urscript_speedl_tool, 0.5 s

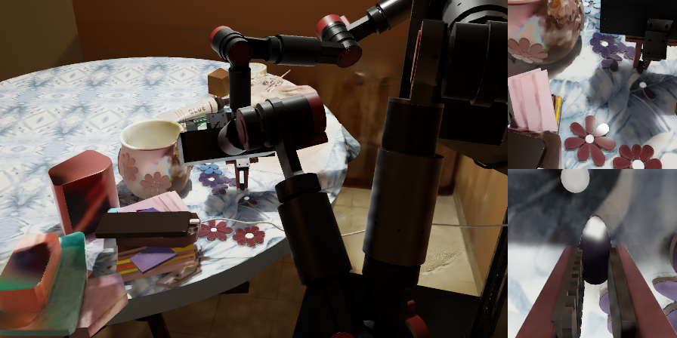R -30 639 976, 0 100 0, -99 0 -11, 10. L -67 459 793, -20 57 80, 97 0 25, 70. Camera 666, 0 53 85, 100 1 0

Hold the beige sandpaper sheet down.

speedl(in_tool([-0.008, -0.002, -0.026, 0.00, 0.00, 0.00]), a=5) # right
rq_move(255) # right
speedl(in_tool([0.000, 0.000, 0.000, 0.00, 0.00, 0.00]), a=5) # left
rq_move(0) # left
